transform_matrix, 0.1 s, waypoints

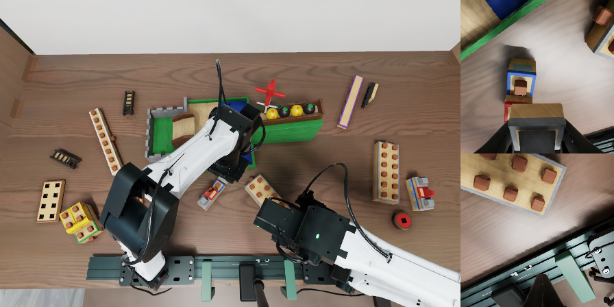R 82 -104 136, 1 -4 -100, -49 -87 3, 0. L 247 64 108, -18 9 -98, -49 -87 1, 31. Camera 60 37 806, 34 2 -94, 0 -100 -2
right matrix: 0.872 -0.490 0.008 0.082 -0.489 -0.871 -0.039 -0.104 0.026 0.030 -0.999 0.136; gripper: 0.000
left matrix: 0.856 -0.487 -0.176 0.247 -0.479 -0.874 0.087 0.064 -0.196 0.010 -0.981 0.108; gripper: 0.031

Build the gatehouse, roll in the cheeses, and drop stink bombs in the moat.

right matrix: 0.876 -0.483 -0.001 0.080 -0.483 -0.876 -0.007 -0.097 0.002 0.006 -1.000 0.145
left matrix: 0.781 -0.590 -0.206 0.242 -0.573 -0.807 0.141 0.079 -0.250 0.008 -0.968 0.090; gripper: 0.018
